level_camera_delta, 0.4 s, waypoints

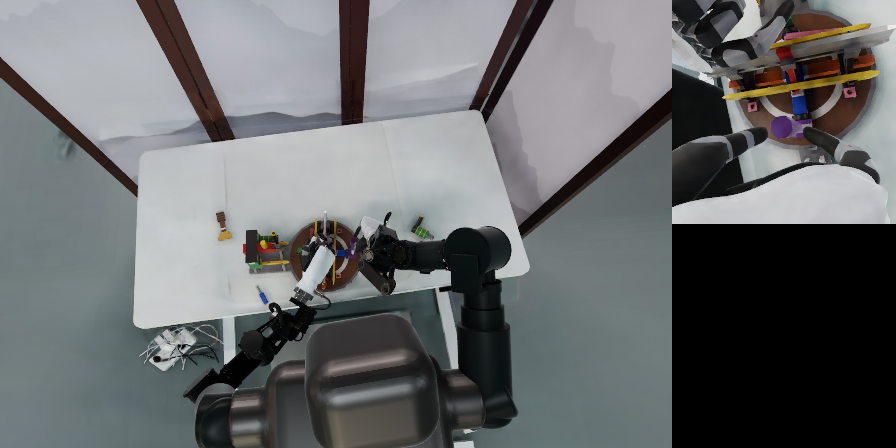R 36 1090 369, -52 84 -13, 13 23 96, 27, tips -30 130 184, -36 173 192, -34 130 137, -57 133 135, -75 133 133. L -77 1090 377, -29 45 85, 92 -12 38, 26, tips 47 129 181, 54 170 190, 48 129 136, 70 130 131, 89 132 128. Camera 1244, -1 93 36, 100 2 0

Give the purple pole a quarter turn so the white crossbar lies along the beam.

R497503500501500500505t500500500i500500500 L500500500500500500504t500501500i500499500r500500500
